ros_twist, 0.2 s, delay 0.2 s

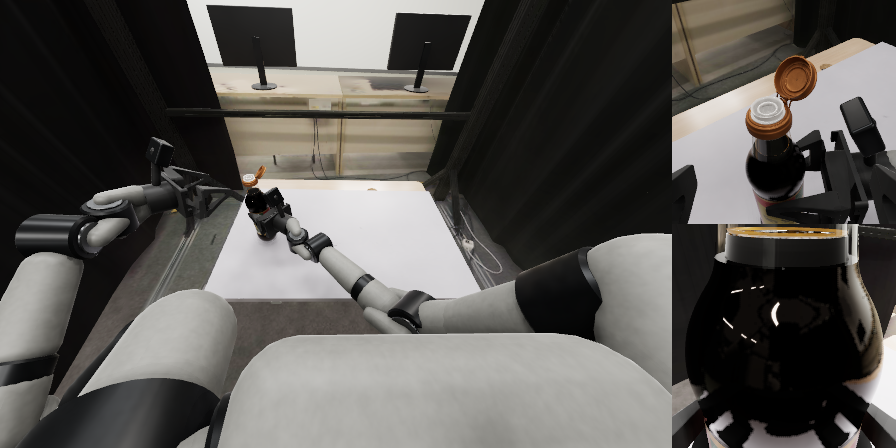R 562 273 112, 57 82 -6, 82 -57 -1, 60. L 485 324 264, 75 -61 -27, -63 -78 0, 89. Base. Camera 68 55 572, 69 -3 -72, -2 -100 3

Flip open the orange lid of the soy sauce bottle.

right_twist: {linear: {x: -0.017, y: -0.012, z: 0.001}, angular: {x: -0.01, y: 0.00, z: 0.02}}
right_gripper: {position: 0.020}
left_twist: {linear: {x: 0.000, y: 0.000, z: 0.000}, angular: {x: 0.00, y: 0.00, z: 0.00}}
left_gripper: {position: 0.090}
cmd_vel: {linear: {x: 0.000, y: 0.000}, angular: {z: 0.00}}
